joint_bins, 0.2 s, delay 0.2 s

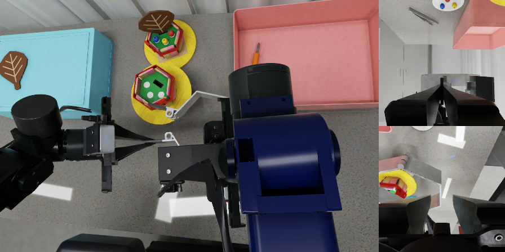R joints 5 100 93 -81 -21 -89, 321 -158 287, -4 41 -91, -100 -8 0, 34. L joints -20 106 61 2 58 40, 354 -32 250, 8 -93 -36, 100 8 0, 4. Camera 322 -210 726, 13 21 -97, 3 -98 -21

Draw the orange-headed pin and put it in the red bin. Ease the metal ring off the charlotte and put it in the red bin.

130 128 123 135 128 130 78 128 128 128 128 128 128 0
